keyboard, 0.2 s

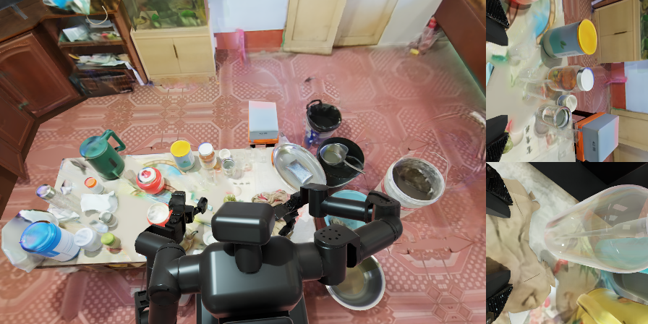R 130 1312 386, -39 88 -26, -55 0 84, 65. L -241 1113 470, 8 58 81, 100 -1 -9, 82. Camera 1335, -2 87 50, 100 2 0

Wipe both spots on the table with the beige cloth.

R> a1 w4 e1 x2
